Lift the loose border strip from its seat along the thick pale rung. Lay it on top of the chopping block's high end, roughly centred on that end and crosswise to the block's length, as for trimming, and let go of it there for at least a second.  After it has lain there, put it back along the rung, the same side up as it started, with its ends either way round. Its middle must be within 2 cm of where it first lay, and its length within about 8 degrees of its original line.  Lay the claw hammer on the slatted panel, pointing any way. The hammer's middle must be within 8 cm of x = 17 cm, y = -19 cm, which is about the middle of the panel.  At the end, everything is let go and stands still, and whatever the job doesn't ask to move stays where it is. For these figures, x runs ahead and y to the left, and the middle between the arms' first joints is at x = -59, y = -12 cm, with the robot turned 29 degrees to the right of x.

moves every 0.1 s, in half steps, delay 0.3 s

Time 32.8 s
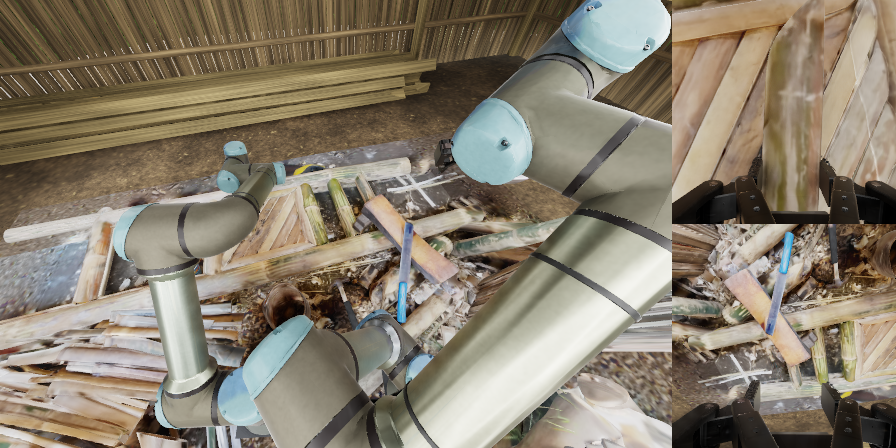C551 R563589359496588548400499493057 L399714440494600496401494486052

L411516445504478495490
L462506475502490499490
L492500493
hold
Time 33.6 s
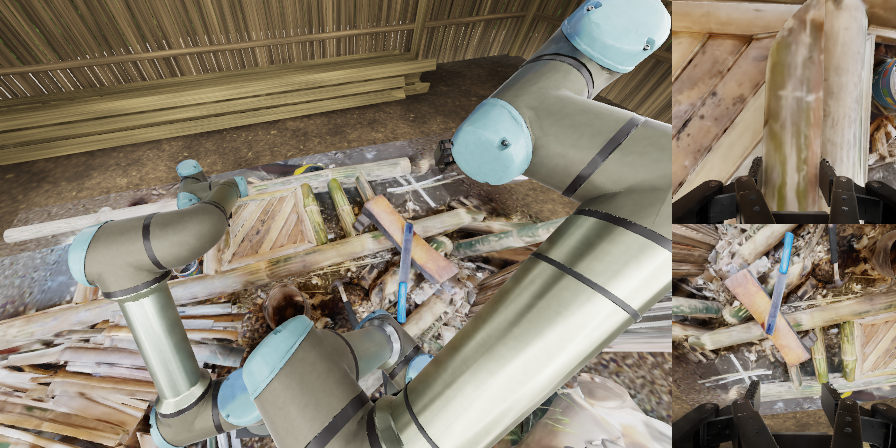C551 R563589359496588548400499493057 L371719425500600499406500466052

L500534500
L499540498497502499490
L499538498
L499540498
L499538498
L501540497
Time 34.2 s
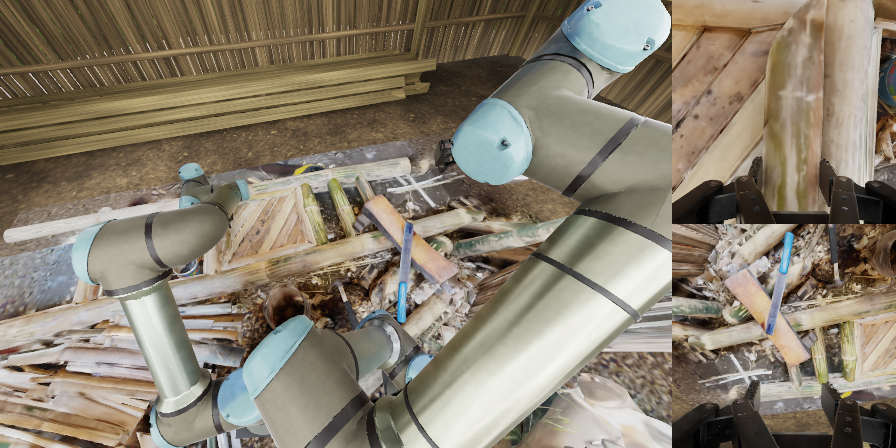C551 R563589359496588548400499493057 L371723425500600499406500466052

L501532497
L501526497
L501520497
L501518497
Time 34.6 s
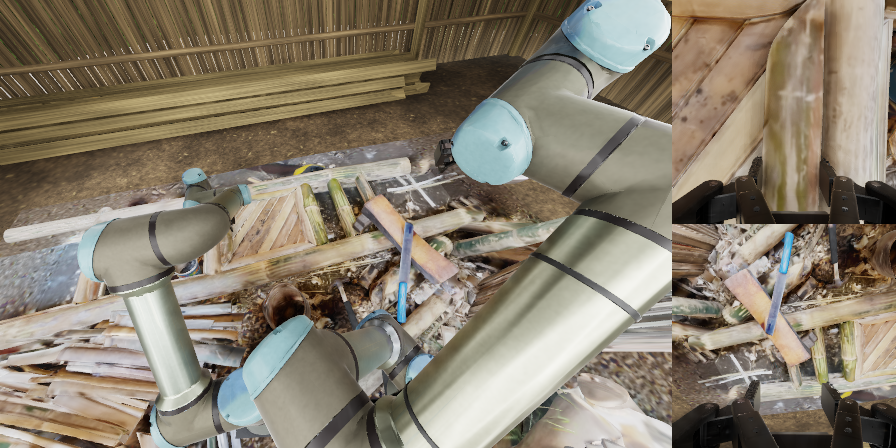C551 R563589359496588548400499493057 L371729425500600499406500466052

L501512497
L501508497
L501508497499500498514
L501506497499500498509
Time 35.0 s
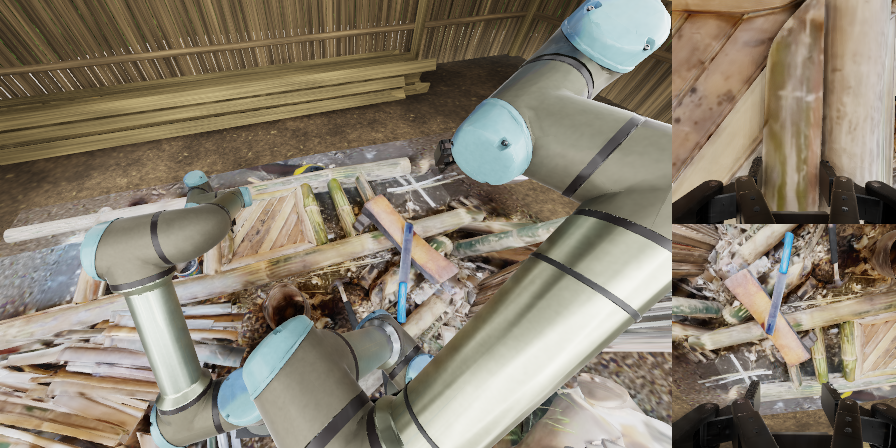C551 R563589359496588548400499493057 L371731425500600499406500466052

L499506498499500498509
hold
L497496499
L500488500
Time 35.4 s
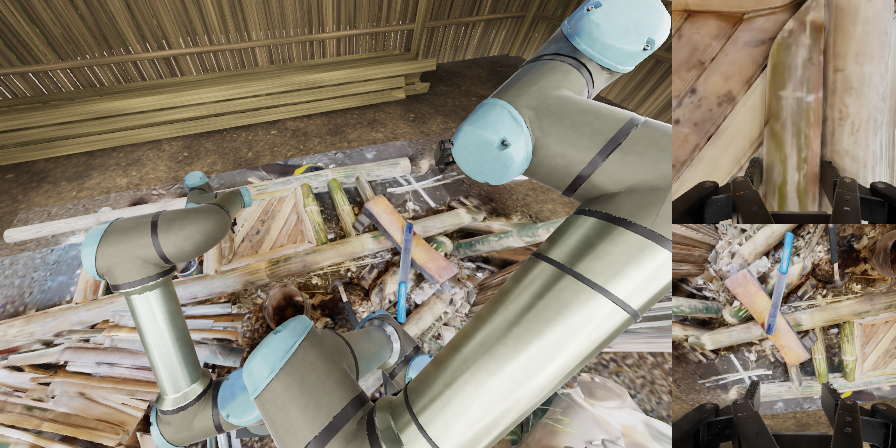C551 R563589359496588548400499493057 L372732425501600499406500466060

L500476500
L499466503
L499462503
L499464503
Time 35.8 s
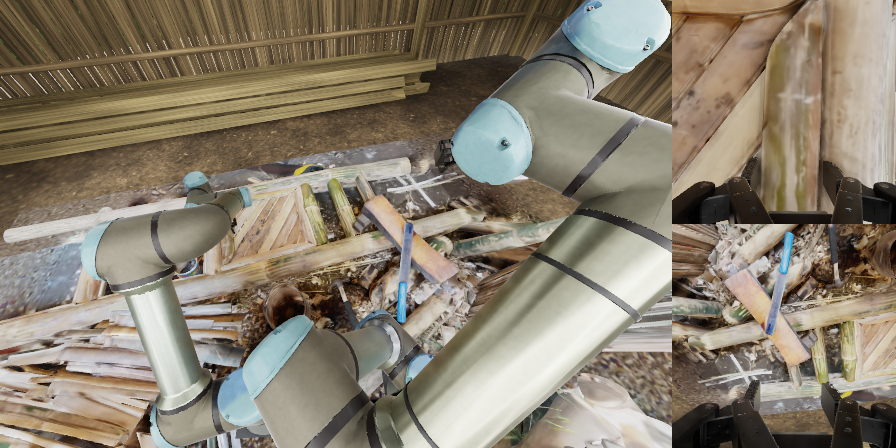C551 R563589359496588548400499493057 L371732425501600498406500466061

L499464503
L499464503
L501464502
L500464500
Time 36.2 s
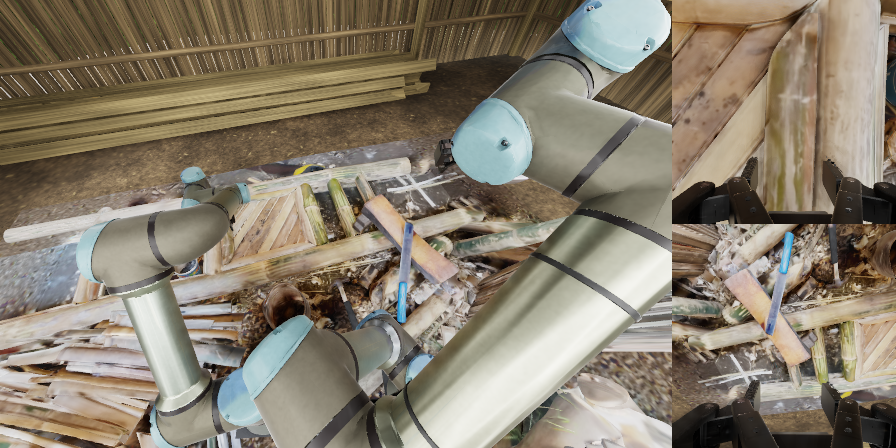C551 R563589359496588548400499493057 L371726425501600498406500466061

L501474502
L499486503
L499494503
L499496503
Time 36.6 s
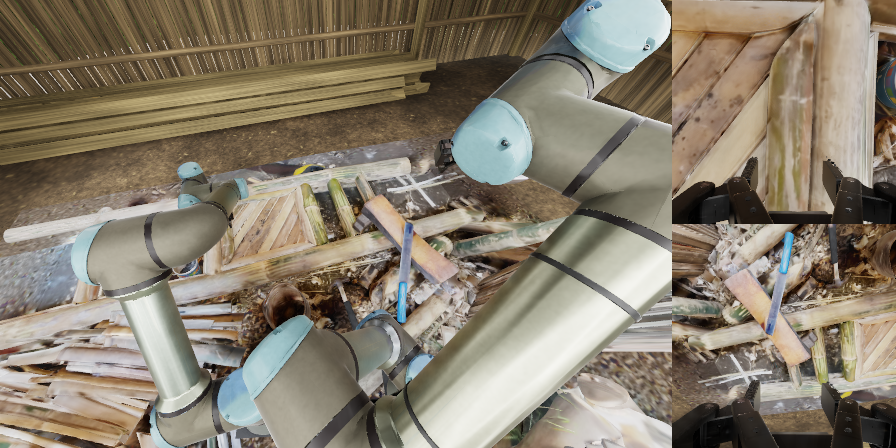C551 R563589359496588548400499493057 L371721425501600498406500466061

L501496502
L500496500
hold
hold
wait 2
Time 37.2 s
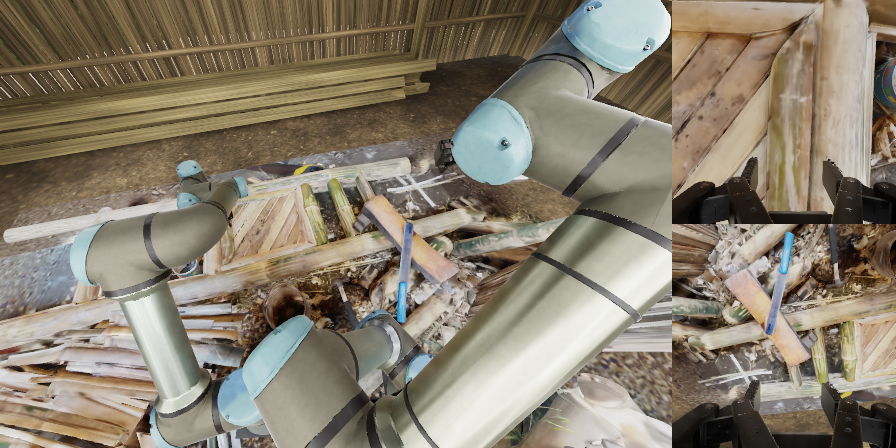C551 R563589359496588548400499493057 L371720425501600498406501466061

R505504504
R511518517498498501500
R521540536495496503500
R527564556491496505500
R528588576489494506500
R520614591488494506500
R509642604485492506500
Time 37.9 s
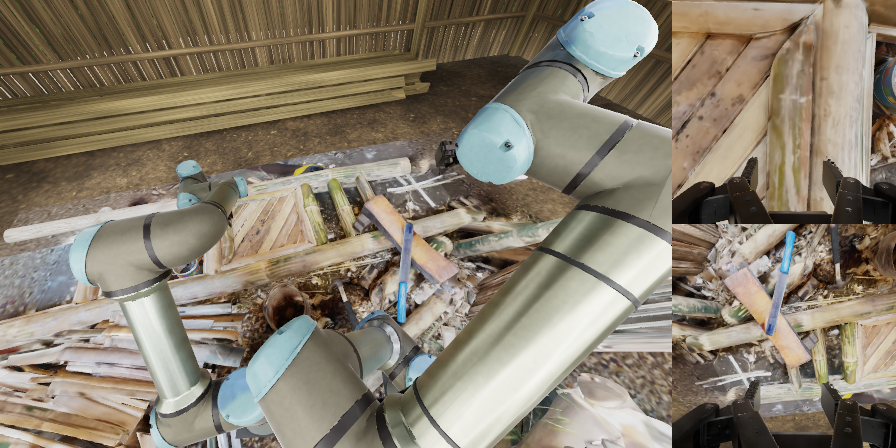C551 R565594363494588546400498492057 L371720425501600499406501466061

R491666608482492505500
R469690609479490504500
R444708599479490504500
R418726585479488502500
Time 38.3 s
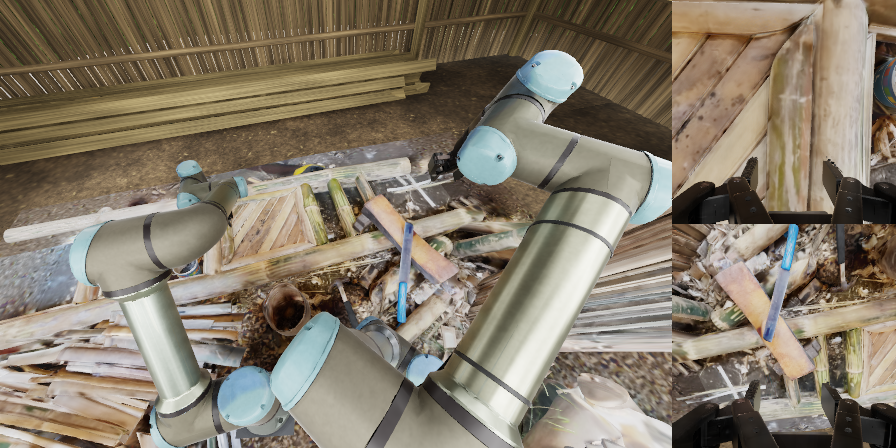C551 R568616380489592538401494488057 L371720425501600499406501466061

R396738563479488499500
R377742537479488495500
R365742505481490494500
R361734475480490492500
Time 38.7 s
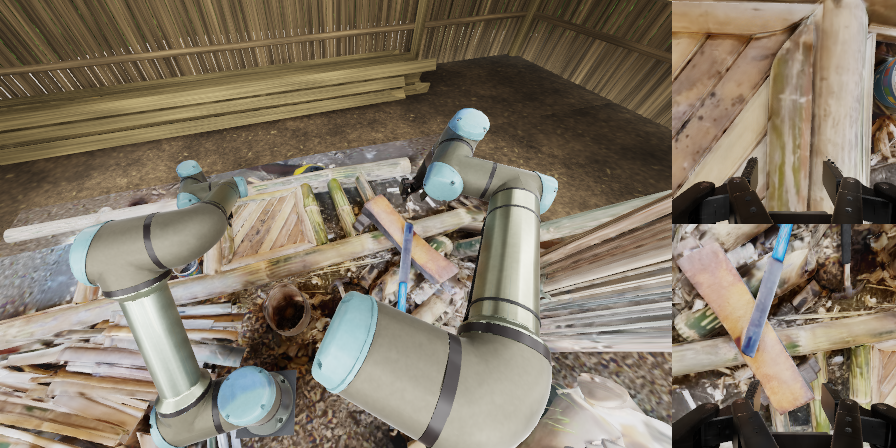C551 R557655397486596525402490482057 L371720425501600499406501466061

R364722447482490491500
R373704424484488490500
R388682407487490489500
R403658397489490488500
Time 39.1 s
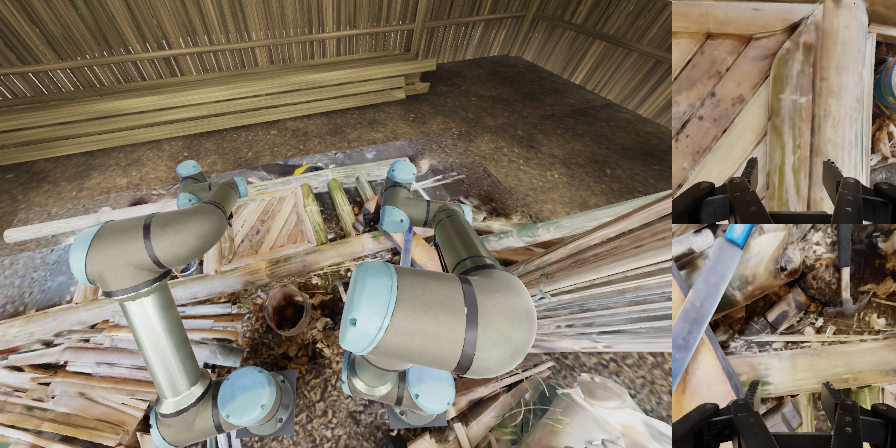C551 R532698398488599512403492476057 L371720425501600499406501466061

R423632396492492489500
R439610401493492490500
R457584417494494492500
R470560434495496494500
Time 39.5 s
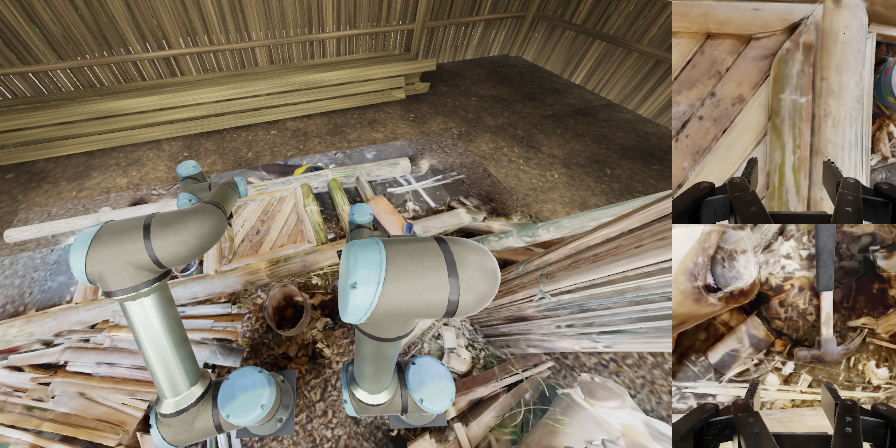C551 R512731381495600504405496470057 L371720425501600499406501466061

R484534461
R495516482
R500504496
hold
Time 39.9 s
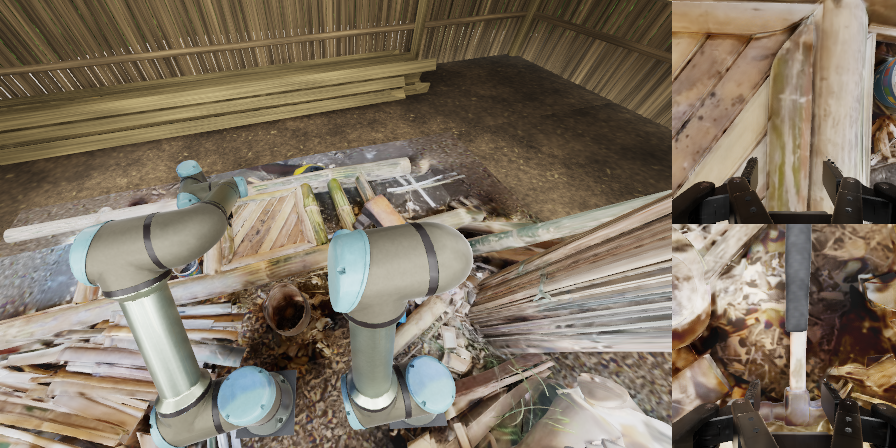C551 R504745367500600500406500467057 L371720425501600499406501466061

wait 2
R499510498
R497516499
R497518499
R498516501
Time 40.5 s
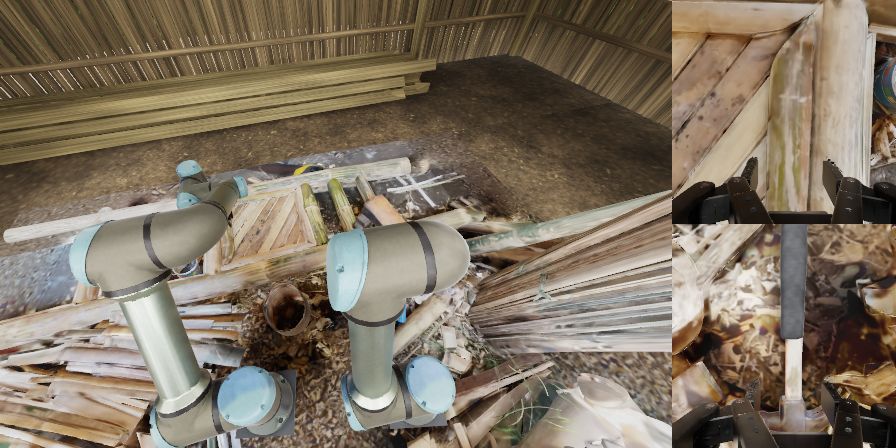C551 R504747365500600500406500467057 L371720425501600499406501466061

R498516501
R498516501
R497514499
R497512499
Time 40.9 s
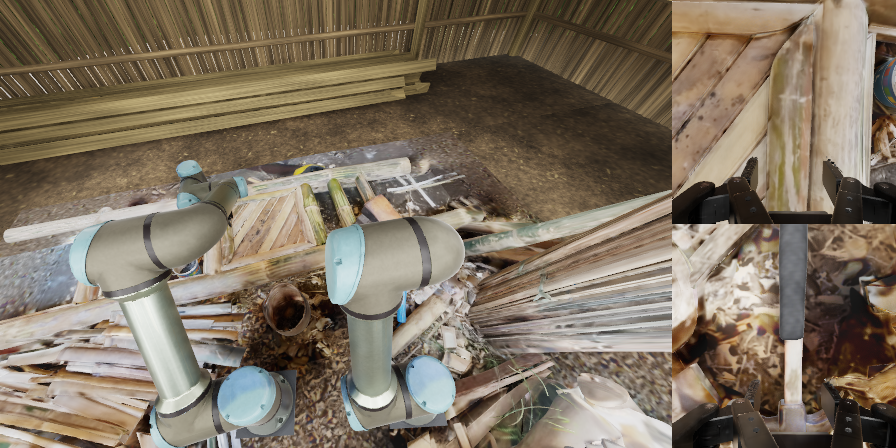C551 R504750365500600500406500467057 L371720425501600499406501466061

R497510499
R500510500
R500510500
R500510500
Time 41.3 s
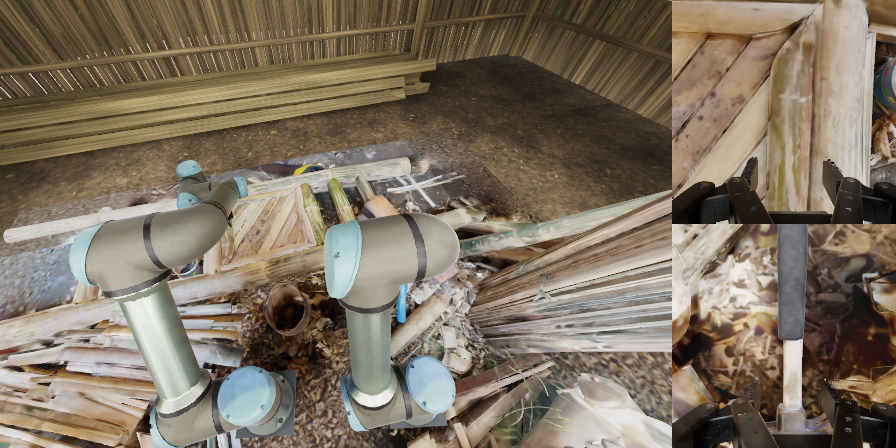C551 R503752365500600500406500467057 L371720425501600499406501466061

R500508500
R500506500
R500506500
R498506501
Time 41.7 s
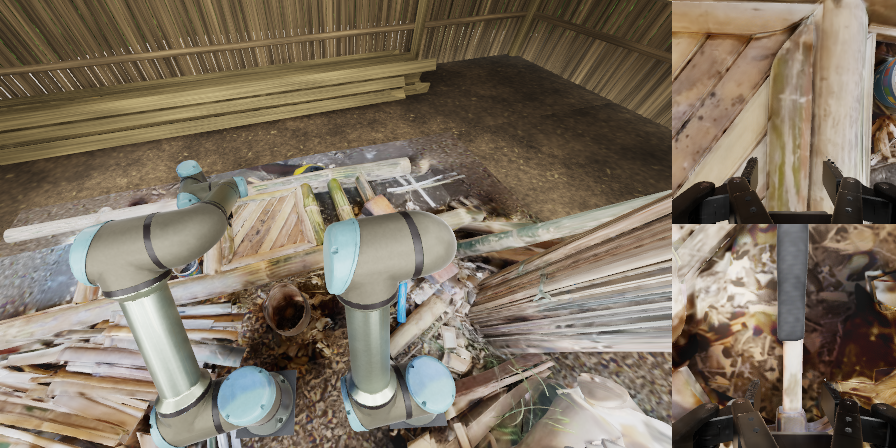C551 R503754365500600500406500467057 L371720425501600499406501466061

R498506501500498500500
R498506501
R500506500
R500506500
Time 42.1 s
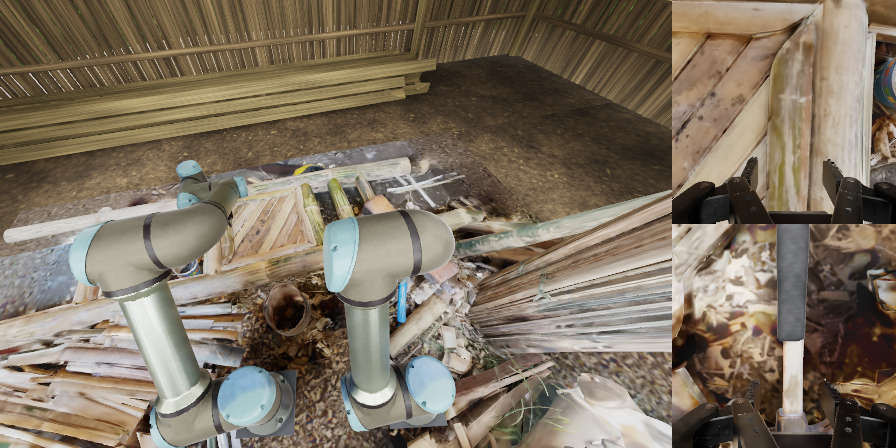C551 R503755365500600500406500467057 L371720425501600499406501466061

R499506498
R498506501
R498506501
R498506501
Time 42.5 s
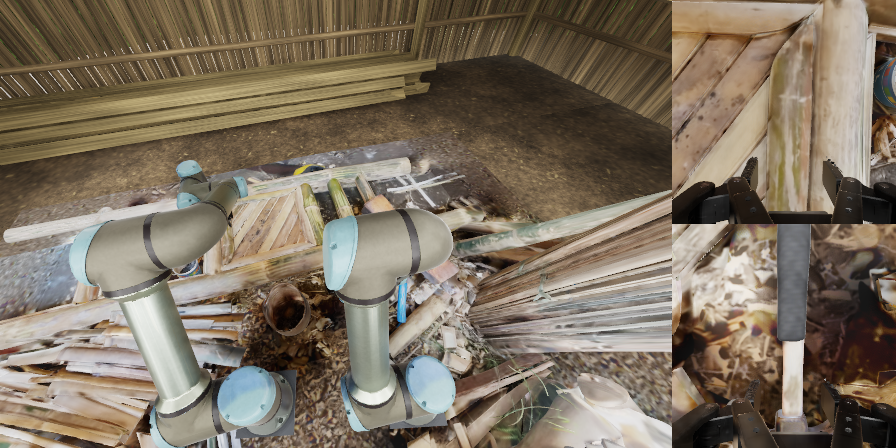C551 R503756365500600500406500466057 L371720425501600499406501466061

R500504500
hold
hold
hold
